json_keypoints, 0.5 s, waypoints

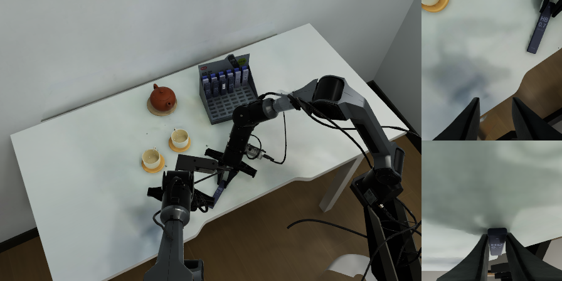R 228 72 16, -34 49 -80, -82 -57 0, 17. L 171 230 149, 25 -8 -97, -57 -82 -7, 31. Camera -250 365 1123, 48 -25 -84, -46 -89 0
{"right": {"points": [268.9, 12.8, 111.9, 243.7, 82.6, 15.7, 213.0, 61.3, 15.6]}, "left": {"points": [141.7, 239.8, 264.9, 156.7, 208.9, 147.2, 185.6, 250.3, 150.9]}}

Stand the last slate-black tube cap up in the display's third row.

{"right": {"points": [264.8, -2.8, 154.1, 247.8, 63.9, 55.1, 229.7, 50.8, 52.0]}, "left": {"points": [141.8, 239.9, 264.7, 156.6, 208.9, 146.9, 185.8, 250.4, 150.6]}}
